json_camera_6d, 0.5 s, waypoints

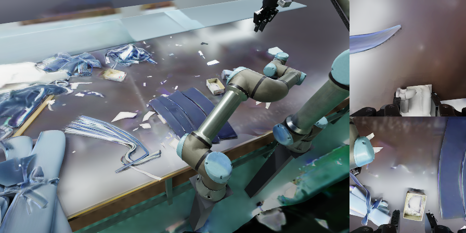R 438 -458 914, -6 58 81, -90 32 -29, 32. L 681 -174 1348, 0 68 74, 81 43 -40, 34. Camera 888, 0 -68 -74
{"right": {"position": [0.438, -0.458, 0.914], "rotation": [0.426, 0.750, -0.506, -0.903, 0.315, -0.292], "gripper": 0.032}, "left": {"position": [0.681, -0.174, 1.348], "rotation": [0.588, -0.595, 0.548, 0.809, 0.435, -0.396], "gripper": 0.034}}

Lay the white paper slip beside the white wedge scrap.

{"right": {"position": [0.438, -0.457, 0.914], "rotation": [0.424, 0.744, -0.516, -0.904, 0.314, -0.290], "gripper": 0.032}, "left": {"position": [0.681, -0.178, 1.343], "rotation": [0.589, -0.594, 0.549, 0.808, 0.437, -0.394], "gripper": 0.087}}
